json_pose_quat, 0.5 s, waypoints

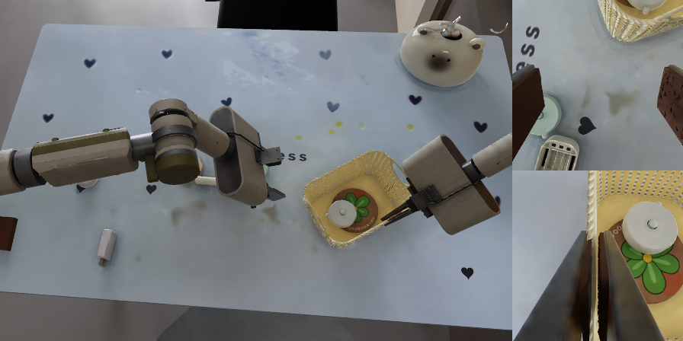R 426 -260 85, -26 59 -76, 85 51 11, 2. L 486 -37 125, 8 -43 -90, -98 -20 1, 66. Camera 196 -57 849, 39 7 -92, 5 -100 -5
{"right": {"position": [0.426, -0.260, 0.085], "rotation": [0.272, -0.448, -0.825, -0.212], "gripper": 0.002}, "left": {"position": [0.486, -0.037, 0.125], "rotation": [0.147, 0.757, -0.613, 0.172], "gripper": 0.066}}

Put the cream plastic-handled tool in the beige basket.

{"right": {"position": [0.426, -0.261, 0.085], "rotation": [0.273, -0.451, -0.824, -0.211], "gripper": 0.000}, "left": {"position": [0.516, 0.069, 0.089], "rotation": [0.193, 0.661, -0.701, 0.186]}}
